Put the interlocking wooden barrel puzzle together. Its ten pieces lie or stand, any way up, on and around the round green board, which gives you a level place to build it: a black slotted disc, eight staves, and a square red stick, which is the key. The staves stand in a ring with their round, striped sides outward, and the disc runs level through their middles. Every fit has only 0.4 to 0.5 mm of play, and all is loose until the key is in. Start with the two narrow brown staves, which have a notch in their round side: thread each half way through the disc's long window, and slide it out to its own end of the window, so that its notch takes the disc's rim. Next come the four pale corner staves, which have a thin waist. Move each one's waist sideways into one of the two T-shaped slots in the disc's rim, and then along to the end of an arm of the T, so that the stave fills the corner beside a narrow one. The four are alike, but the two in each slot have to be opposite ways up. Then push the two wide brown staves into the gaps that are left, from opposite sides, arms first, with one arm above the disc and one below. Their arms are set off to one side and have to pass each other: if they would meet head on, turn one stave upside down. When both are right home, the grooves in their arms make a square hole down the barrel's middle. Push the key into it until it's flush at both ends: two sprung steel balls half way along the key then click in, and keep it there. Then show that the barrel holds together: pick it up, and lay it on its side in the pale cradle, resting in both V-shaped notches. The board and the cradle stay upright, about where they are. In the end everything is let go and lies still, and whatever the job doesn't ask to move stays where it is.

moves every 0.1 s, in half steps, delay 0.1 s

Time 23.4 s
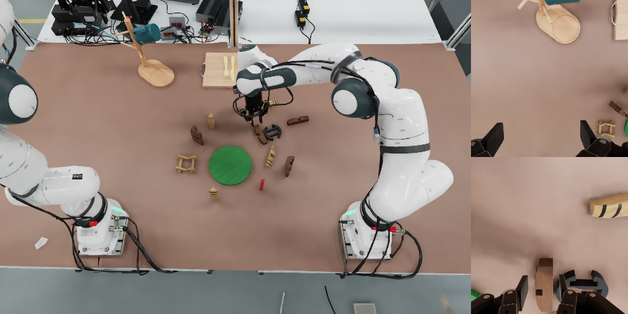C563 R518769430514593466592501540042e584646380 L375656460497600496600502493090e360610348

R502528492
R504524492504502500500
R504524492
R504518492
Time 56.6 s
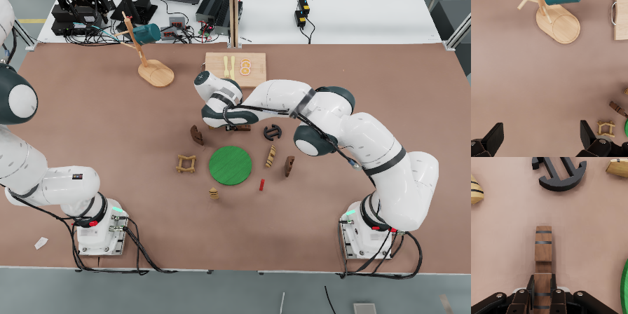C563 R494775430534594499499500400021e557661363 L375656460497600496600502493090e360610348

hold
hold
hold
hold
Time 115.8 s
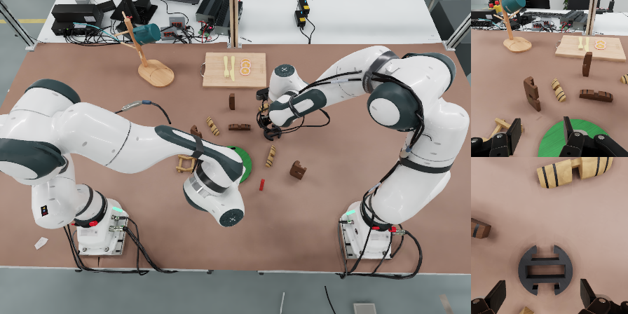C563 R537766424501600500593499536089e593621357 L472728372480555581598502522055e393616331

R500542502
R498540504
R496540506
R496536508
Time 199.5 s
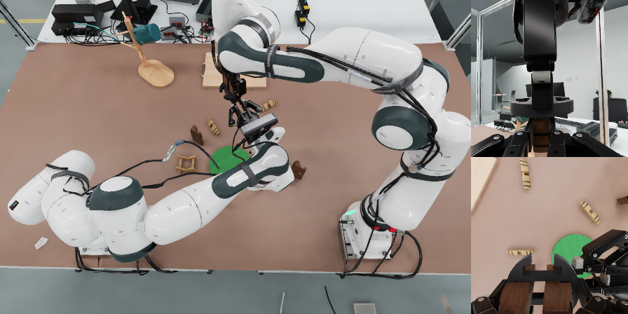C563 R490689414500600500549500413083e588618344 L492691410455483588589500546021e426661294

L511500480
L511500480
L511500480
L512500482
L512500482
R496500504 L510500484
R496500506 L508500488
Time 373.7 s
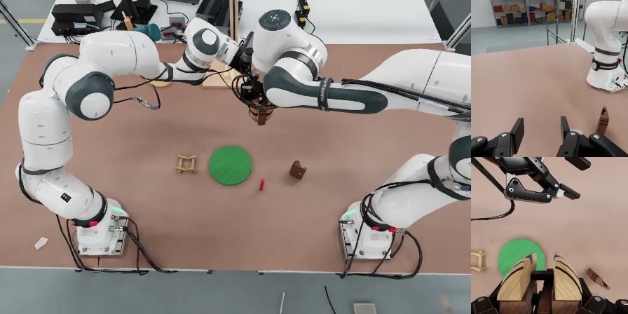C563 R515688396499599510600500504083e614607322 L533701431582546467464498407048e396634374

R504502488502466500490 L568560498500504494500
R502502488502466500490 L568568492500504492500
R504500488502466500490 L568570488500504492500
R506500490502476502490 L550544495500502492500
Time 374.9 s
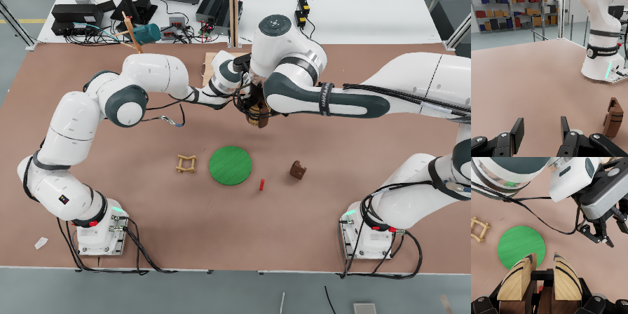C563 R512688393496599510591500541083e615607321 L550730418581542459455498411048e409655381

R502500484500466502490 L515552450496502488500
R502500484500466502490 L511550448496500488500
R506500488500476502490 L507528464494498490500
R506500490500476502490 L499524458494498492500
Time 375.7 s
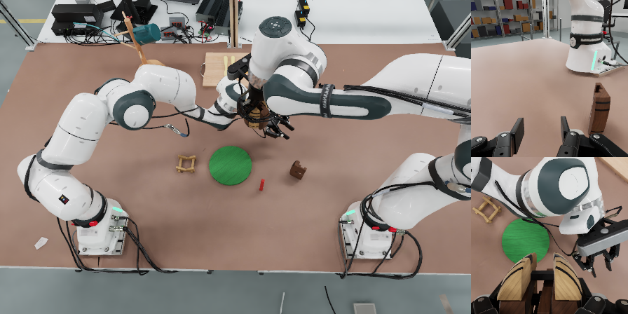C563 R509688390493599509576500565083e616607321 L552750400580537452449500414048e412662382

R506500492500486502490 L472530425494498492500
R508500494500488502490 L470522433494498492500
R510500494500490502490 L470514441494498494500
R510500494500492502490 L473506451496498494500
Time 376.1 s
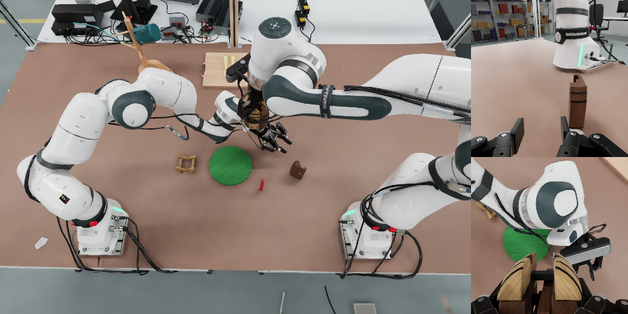C563 R509688390493599509573499568083e616607321 L550757390579535450447500415048e411662383

R510500494498494502490 L477500461496496494500
R510500496498494502490 L481494468496496496500
R510500496 L483490476496494496500
R506500498 L486488482496494496500
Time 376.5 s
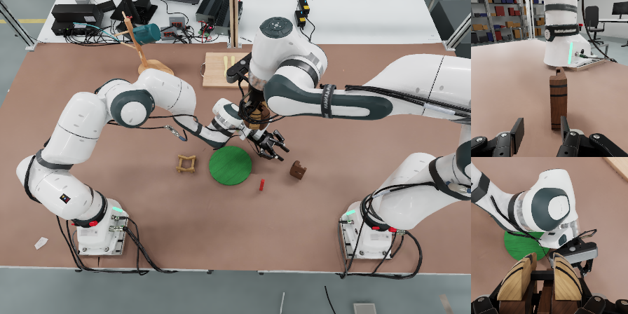C563 R510688389492599508571500570083e617607321 L547760383579533448445500417048e411662383

R504500498 L488486484496494496500
L488486484496494496500
L488486484496494496500
L488486484496494496500
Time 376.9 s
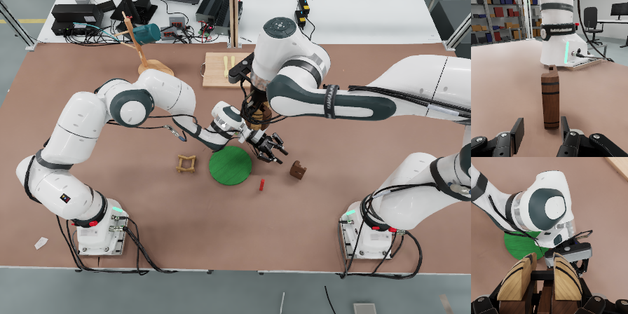C563 R510688389491599508571501571083e618607320 L546762380579533448445500417048e410662383

L490486486496494498500
L492482492496494498500
L494480496498494498500
L494478500498494498500
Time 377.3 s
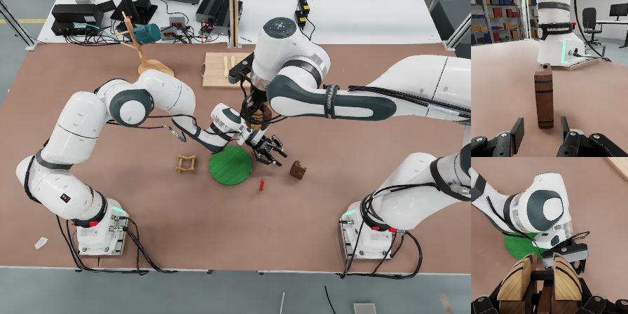C563 R510688389491599508571501571083e618607320 L545762379578532447444500417048e410662384

L494478500498494498500
L494478500498494498500
L494480498498494498500
L492484498
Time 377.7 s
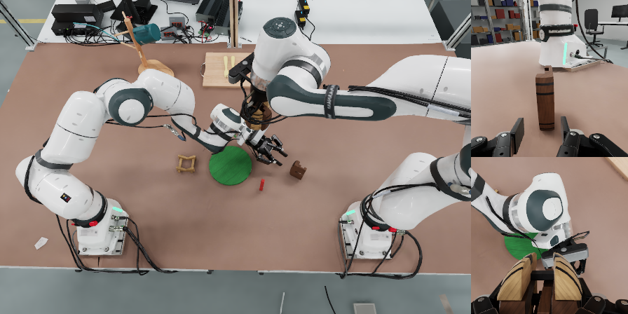C563 R510688389491599508571501571083e618607320 L545761379580531449446500416048e409661384

L492490498
L494494498
hold
hold
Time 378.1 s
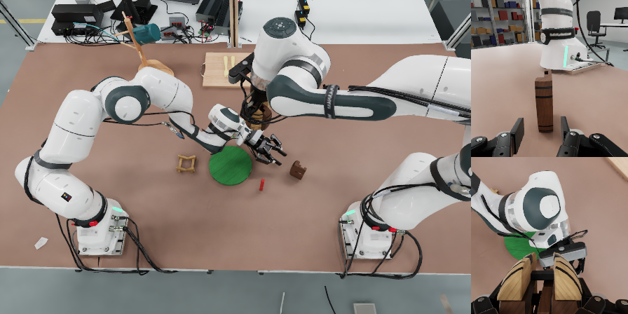C563 R510688389491599508571501571083e618607320 L544760379580531449447500415048e408660385

hold
L502504502
L504504502
L504504502
L504504502
L504504502
L504504502
L504502502
L504502500
L504502500
L504502500
L504502500
L504500500
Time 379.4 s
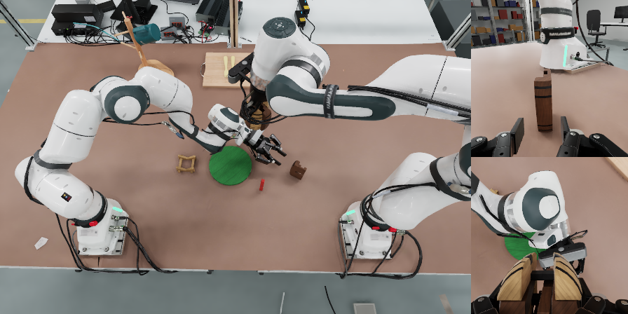C563 R510688389491599508571501571083e618607321 L544760379580531449447500415048e408659384

L504500502
hold
hold
hold
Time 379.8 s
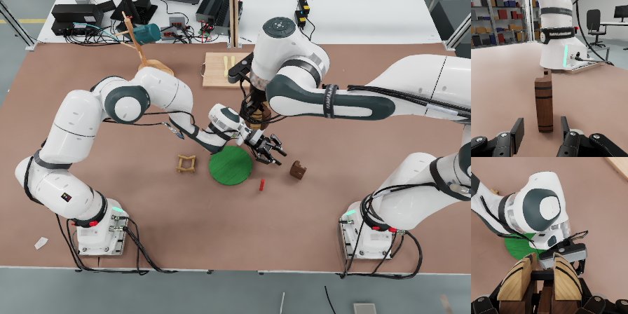C563 R510688389491599508571501571083e618607321 L544759379580532450447500415048e408660384

hold
hold
hold
hold
hold
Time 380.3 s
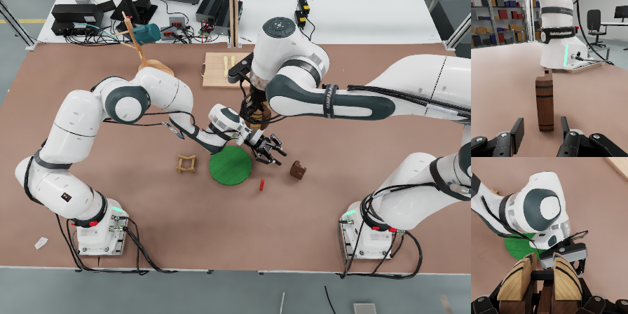C563 R510688389491599508571501570083e618607321 L544760379580531450447500415048e408660384

hold
L502498496
L504498496
L510500492
L514502490
L518506488
L522508487
L522510487
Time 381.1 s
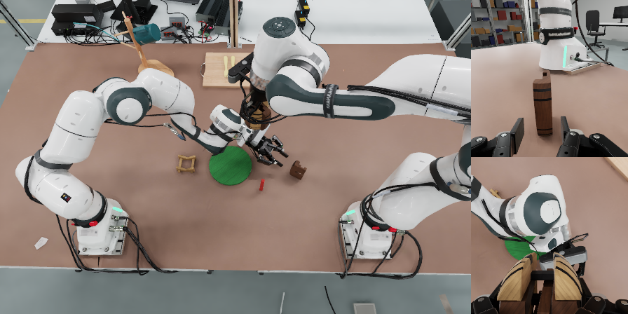C563 R510688389491599508571501570083e618607321 L546760377580531449446500416048e409661384

L524510489498496502500
L524510491
L524510491
L522510493
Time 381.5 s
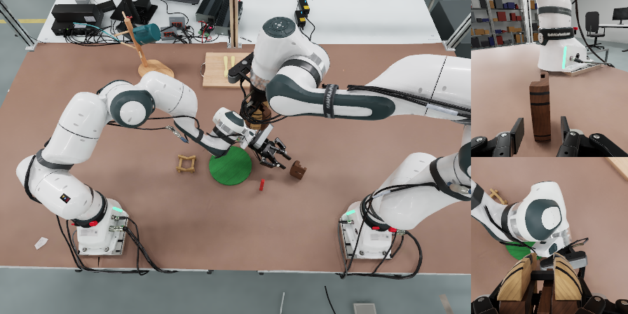C563 R510688389491599508571501570083e618607321 L549761374580530449446500416048e412663383

L522510493
L518508498
L518508498500494502500
L518506498500494502500
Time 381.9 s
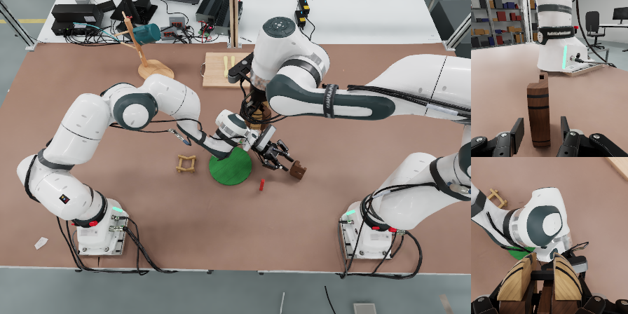C563 R510688389491599508571501570083e618607321 L552762373580530449446500416048e413665382

L514506498
L512504498
L512504500
L508504502
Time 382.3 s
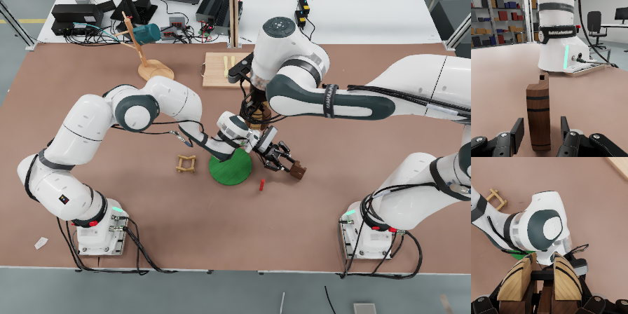C563 R510688389491599508571501570083e618607321 L553763372581530449447500415048e414666381

L506502502
L504502504
L504502504
L504502504
L504502504
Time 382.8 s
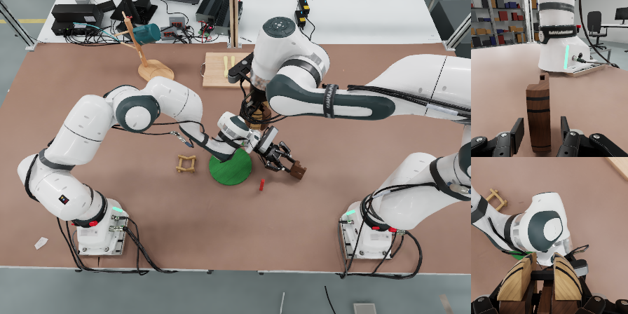C563 R510688389491599508571501570083e618607321 L554763372581530450447500415048e415666381

hold
hold
hold
hold
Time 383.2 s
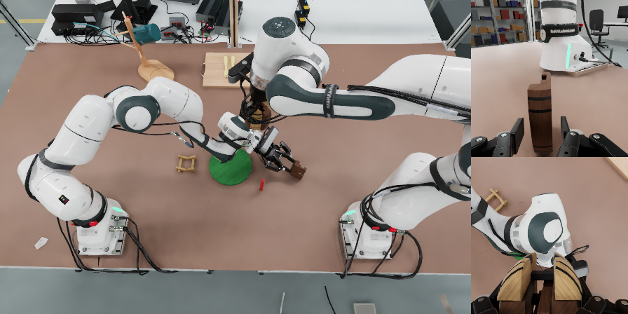C563 R510688389491599508571501570083e618607321 L554763372581531451448500414048e415666381

hold
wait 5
L498498500500500500460
L498498500500500500460
L498498498500500500460
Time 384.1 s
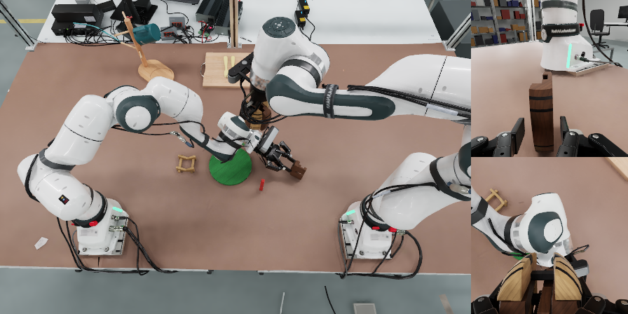C563 R510688389491599508571501570083e618607321 L554763372581531451448500414030e415666381

L498500498500500500470
L498500498500500500474
L498500498500500500474
L498500498500500500474
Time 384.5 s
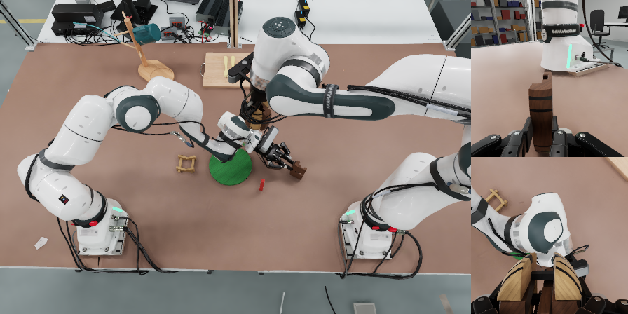C563 R510688389491599508571501570083e618607321 L554763372581531451449500414026e415666381

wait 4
L498492498
L498484498
L498466510
L499448520
L499440546502504502490
L502436566500506502490
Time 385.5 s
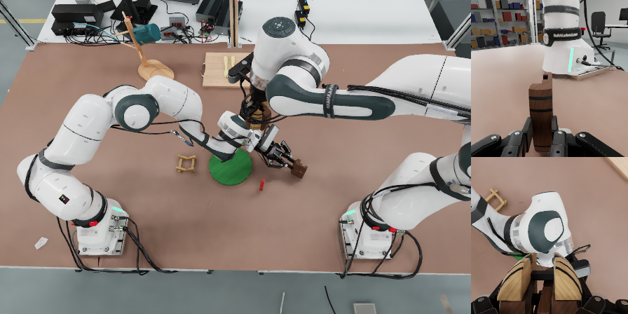C563 R510688389491599508571501570083e618607321 L555759375583530452450500414026e414665382

L500444570500508504490
L500450576500510502490
L498454578500512502490
L498456580500512502490
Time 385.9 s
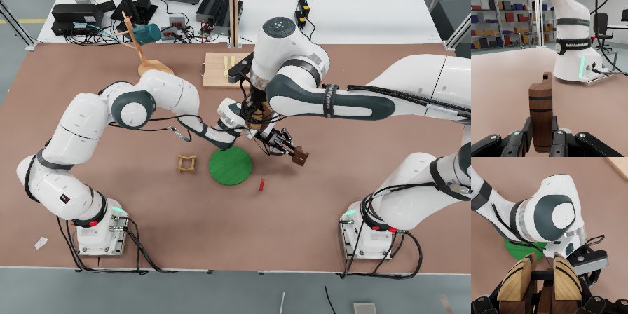C563 R510688389491599508571501570083e618607321 L556752385582530452450500414026e412663382

L500466558500512504490
L494454570502512504490
L490442584502514504490
L479426601502516504490
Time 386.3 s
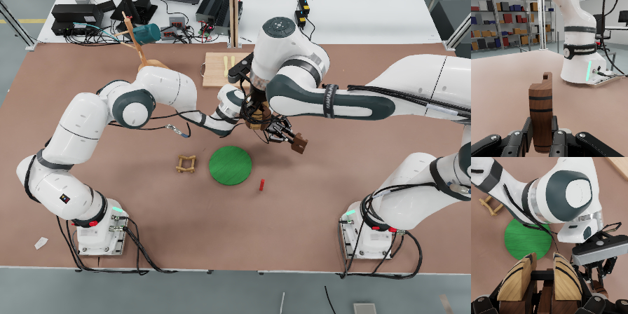C563 R510688389491599508571501570083e618607321 L555745398581530450447500415026e411664384

L467414613500516504490
L451410607500516504490
L442410596500516504490
L428408576502518506490
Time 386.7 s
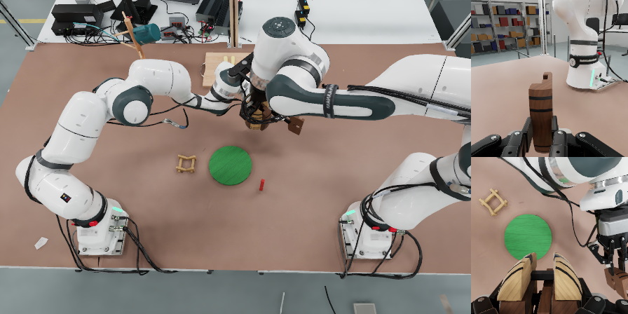C563 R510688389491599508571501570083e618607321 L549731417579528446444501417026e407664387

L418406562502518508490
L405402542502518510490
L395400529502518510490
L382404509504516512490
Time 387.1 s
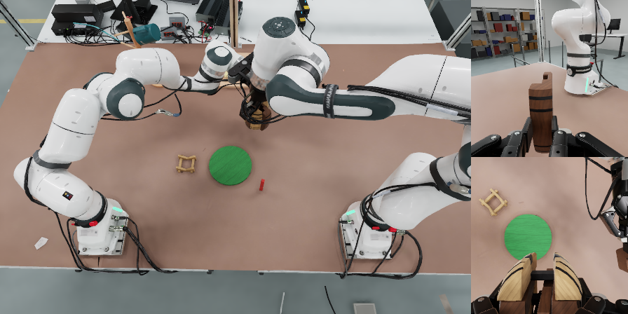C563 R510688389491599508571501570083e618607321 L540718426577526442440501420026e402661390

L374410493504516512490
L361418472504516514490e417384476
L353422456504516514490
L363436446502514514490
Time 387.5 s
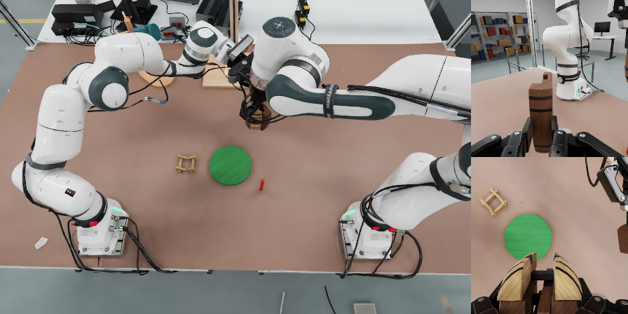C563 R510688389491599508571501570083e618607321 L523700430574526438436502423026e392648389

L372448439504514512490
L384462435504514512490
L415478444506512510490
L419478444504510508490
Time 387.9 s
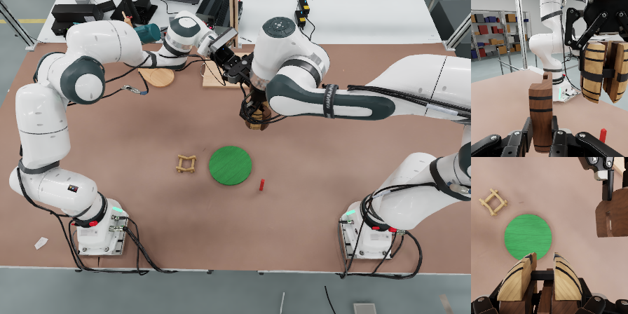C563 R510688389491599508571501570083e618607321 L508692424571528435433500426026e382636384

L418474442504510506490
L412470440504510504490
L425472452504508504490
L435472452502506504490
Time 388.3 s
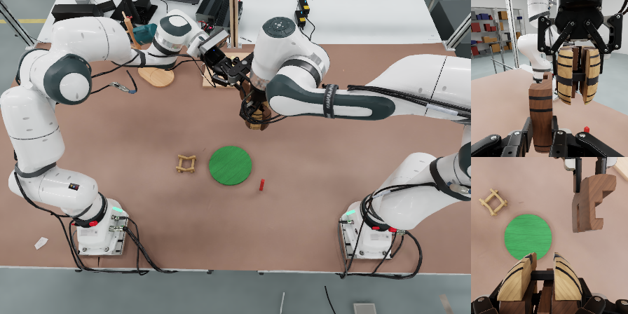C563 R510688389491599508571501570083e618607321 L499689418568530433430500428026e378629379

L447472451
L455472451
L463476459
L475480465
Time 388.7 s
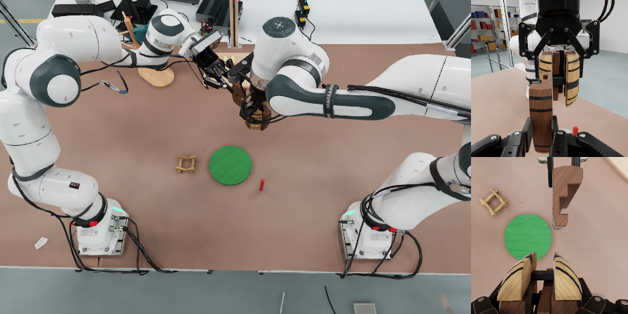C563 R510688389491599508571501570083e618607321 L494687413567530433429499429026e375624374

L485482468
L493484472
L497486474
L497486480
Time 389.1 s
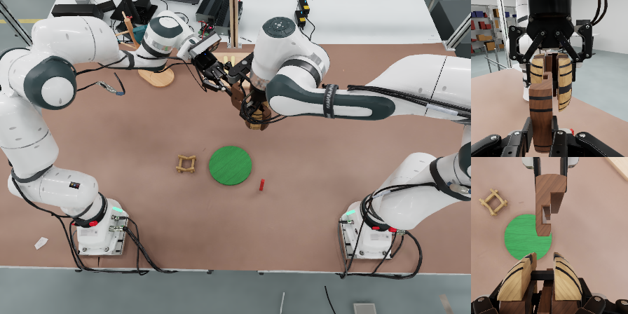C563 R510688389491599508571501570083e618607321 L494686409567530432429499430026e375622371

L500488484
L502488484
L500490488
L498490492
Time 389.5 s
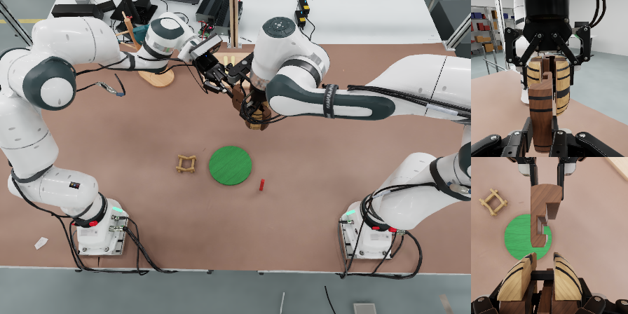C563 R510688389491599508571501570083e618607321 L495686407566529431428498430026e375622371

L496490494
L496490496
L496490496
L496492498
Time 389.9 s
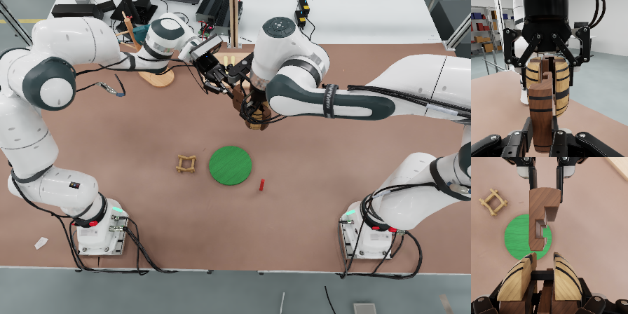C563 R510688389491599508571501570083e618607321 L495686407566529431428498430026e375622370

L496492498
L496496498
hold
hold
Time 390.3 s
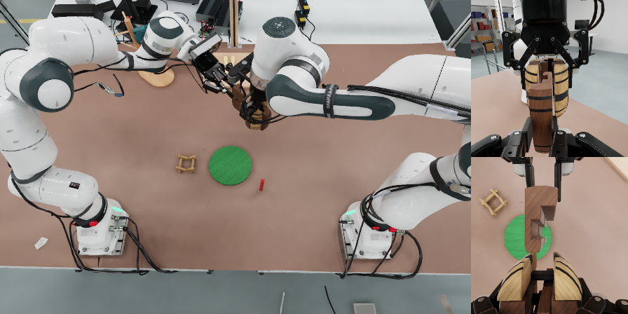C563 R510688389491599508571501570083e618607321 L494684406567531432429499430026e374621369

hold
hold
hold
hold
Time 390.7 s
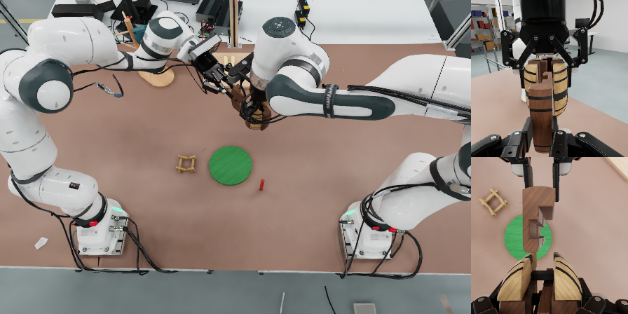C563 R510688389491599508571501570083e618607321 L494684406567531432429499430026e375620368

hold
L506500500
L508500496
L514500490
L518500486
L514500488
L514500488500498500490
L512500488
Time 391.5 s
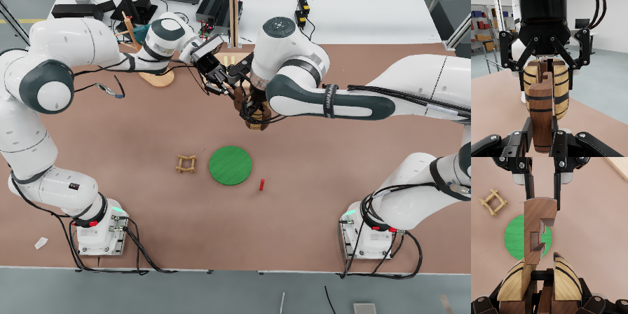C563 R510688389491599508571501570083e618607321 L496685404567531432429500430026e375620367

L512500486
L510498484
L510498484
L506496488
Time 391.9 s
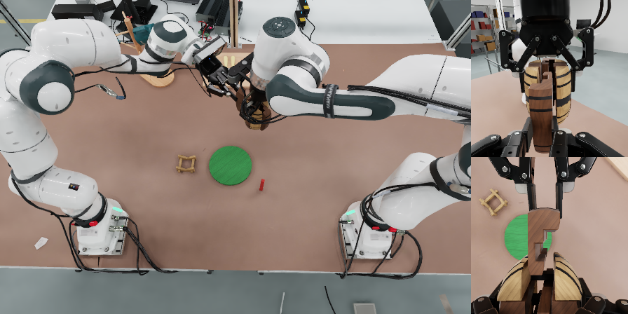C563 R510688389491599508571501570083e618607321 L498685403567531433429499429026e376620367

L502496492
L500496494
L500496496
L498496496
L498496496
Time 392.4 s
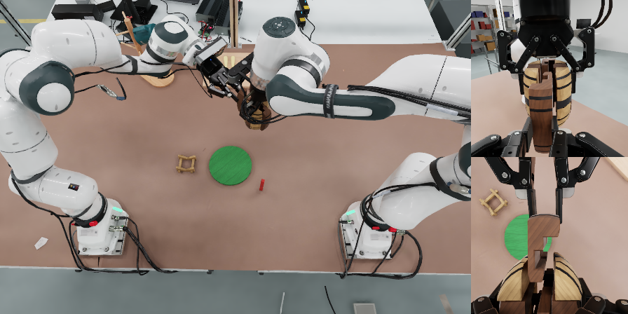C563 R510688389491599508571501570083e618607321 L499685402567531433429500429026e376620367

L498498498
hold
hold
hold
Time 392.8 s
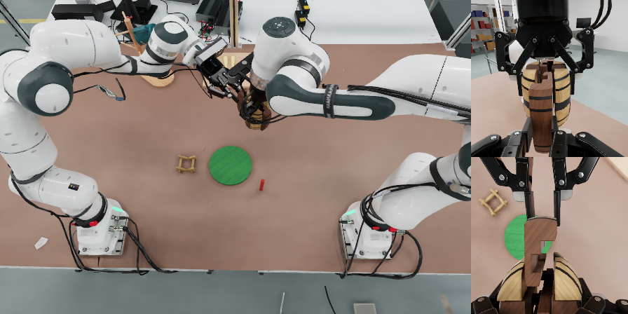C563 R510688389491599508571501570083e618607321 L499685401567531433429500429026e376619366

hold
hold
hold
hold
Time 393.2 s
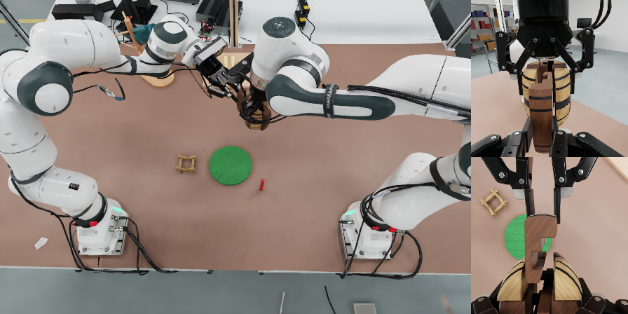C563 R510688389491599508571501570083e618607321 L499684401567531433430500429026e375619366

L502498498
L502500498
L506500496
L508500494
L510500492
L510502492
L510502492
L508502494
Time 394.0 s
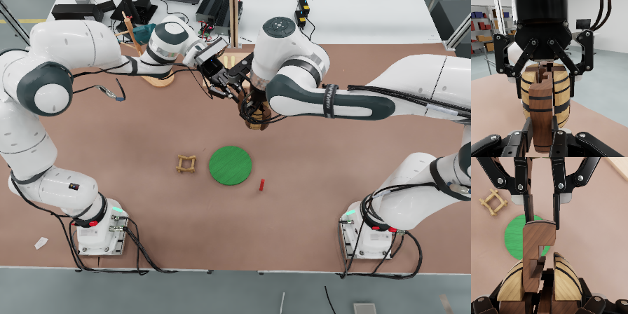C563 R510688389491599508571501570083e618607321 L500684400567531433429500429026e376619366

L508502496
L506502498
L506502498
L504500498
L504500498
L504500498
L504500498
L504500498
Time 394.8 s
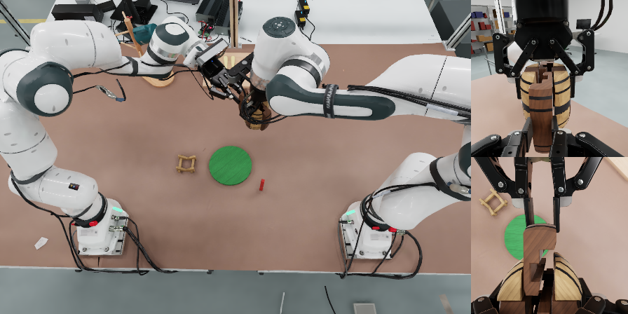C563 R510688389492599508571501570083e618607321 L500684400567531433429500429026e376619366

hold
hold
hold
L498500502
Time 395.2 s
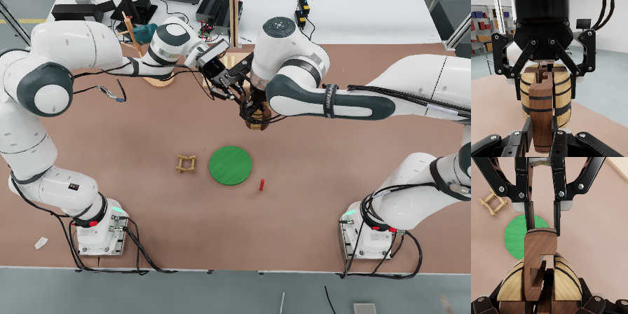C563 R510688389492599508571501570083e618607321 L501684400567531433429500429026e376619366

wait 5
L502500498
L502500494
L504500492500498498490
L502500490
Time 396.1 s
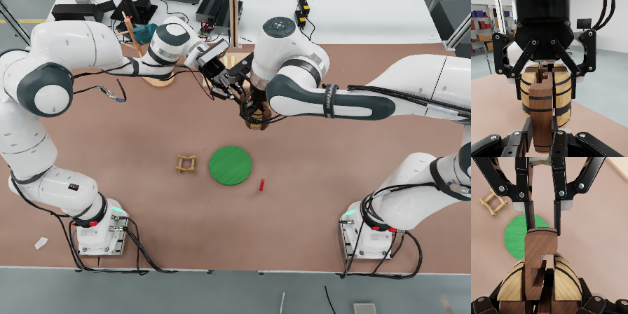C563 R510688389492599508571501570083e618607321 L501684399567531433430500429026e376619365

L500500490
L502500488
L504500488
L508500488
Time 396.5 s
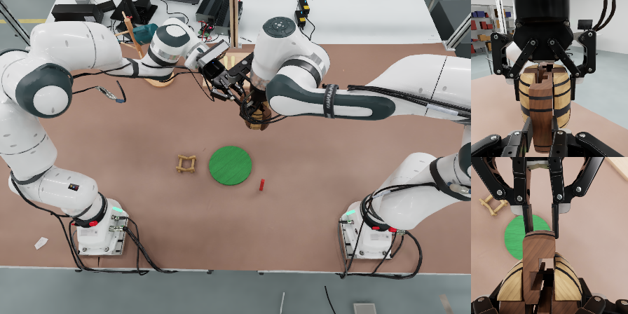C563 R510688389492599508571501570083e618607321 L501684398568531433430499428026e376619365

L510500488
L510500488
L508500488
L506500490
